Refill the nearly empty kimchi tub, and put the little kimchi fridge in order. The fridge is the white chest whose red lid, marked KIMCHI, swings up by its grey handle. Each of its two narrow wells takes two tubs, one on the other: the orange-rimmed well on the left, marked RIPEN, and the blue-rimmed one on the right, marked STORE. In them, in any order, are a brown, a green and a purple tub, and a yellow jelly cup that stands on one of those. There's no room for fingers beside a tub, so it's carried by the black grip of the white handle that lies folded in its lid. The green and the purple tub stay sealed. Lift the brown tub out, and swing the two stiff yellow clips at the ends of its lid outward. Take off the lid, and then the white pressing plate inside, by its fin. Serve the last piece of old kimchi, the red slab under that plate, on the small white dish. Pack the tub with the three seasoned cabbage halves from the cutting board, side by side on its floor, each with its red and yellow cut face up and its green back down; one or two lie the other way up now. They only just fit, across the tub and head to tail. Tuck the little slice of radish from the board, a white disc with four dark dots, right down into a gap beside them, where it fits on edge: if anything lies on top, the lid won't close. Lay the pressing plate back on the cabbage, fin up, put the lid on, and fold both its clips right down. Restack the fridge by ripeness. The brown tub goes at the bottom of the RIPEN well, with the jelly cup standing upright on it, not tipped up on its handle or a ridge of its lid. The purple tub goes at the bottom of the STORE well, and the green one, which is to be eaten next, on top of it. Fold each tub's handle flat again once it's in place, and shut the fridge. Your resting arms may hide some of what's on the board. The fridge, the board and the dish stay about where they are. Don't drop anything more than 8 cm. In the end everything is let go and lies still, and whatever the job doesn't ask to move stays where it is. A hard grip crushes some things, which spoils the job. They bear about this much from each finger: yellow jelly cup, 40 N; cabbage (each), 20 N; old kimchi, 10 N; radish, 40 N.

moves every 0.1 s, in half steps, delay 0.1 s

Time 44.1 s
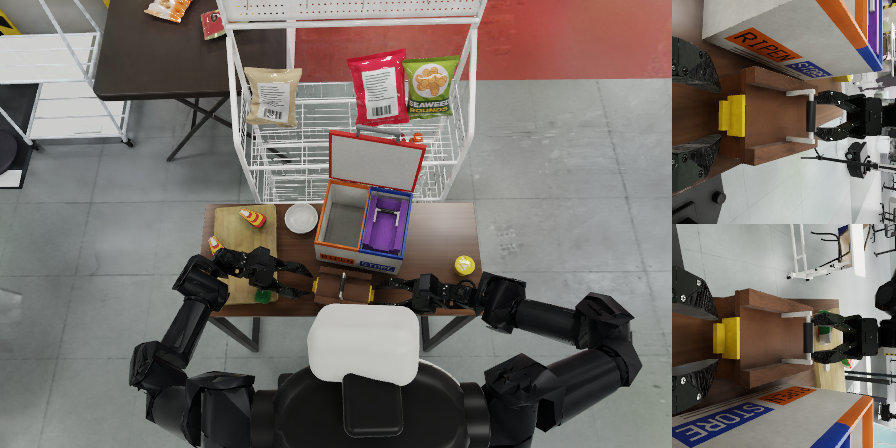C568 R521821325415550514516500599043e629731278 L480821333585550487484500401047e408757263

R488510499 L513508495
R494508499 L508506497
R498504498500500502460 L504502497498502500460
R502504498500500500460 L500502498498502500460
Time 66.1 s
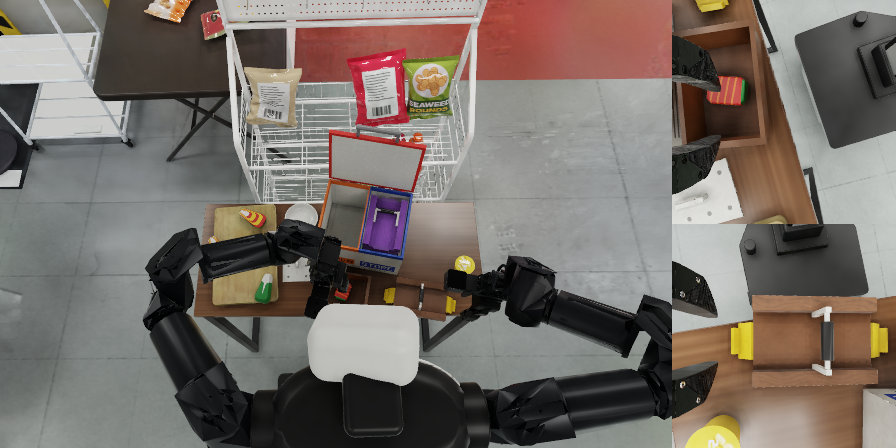C568 R582820318483598503516500599047e639708267 L494811328500600500404500529048e418722306

L534514506500506500500
L516520502
L506526499
L502526498498502500500
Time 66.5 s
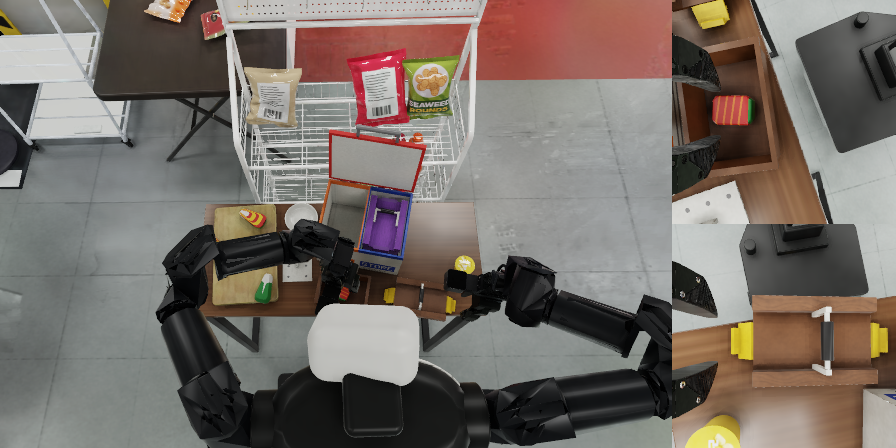C568 R582820318483598503516500599047e639708267 L500815329500600501406500533048e424724309

L502520498
L500518498
L498518498
L498518498
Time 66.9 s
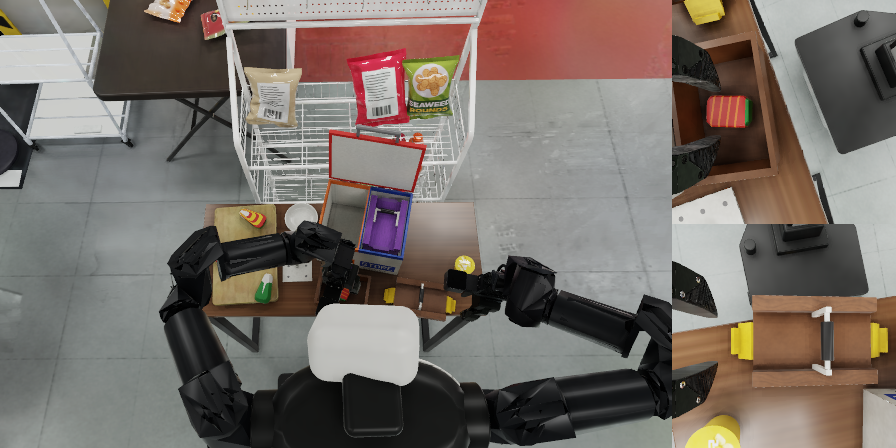C568 R582820318483598503516500599047e639708267 L501818329501600501406500534048e425726309

L498518498
L498512496
L498506496
L498504498
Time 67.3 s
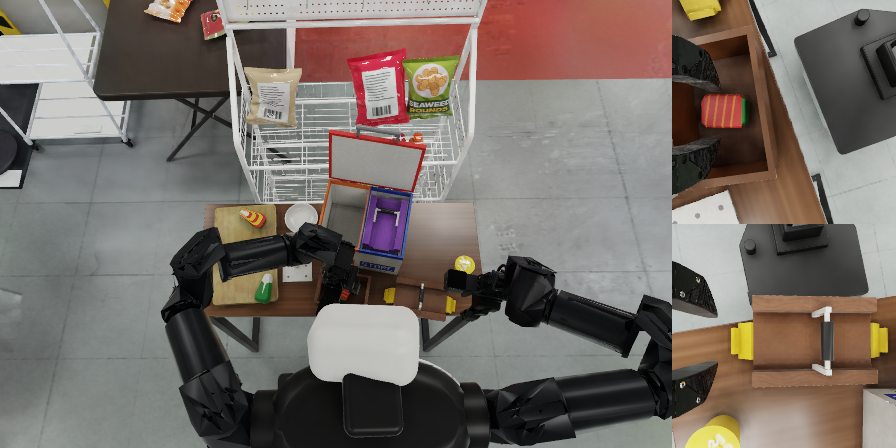C568 R582820318483598503516500599047e639708267 L500821329500600501406500534048e426727308

L498504498
hold
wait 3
L504502502500506500500
L507504505500512502500
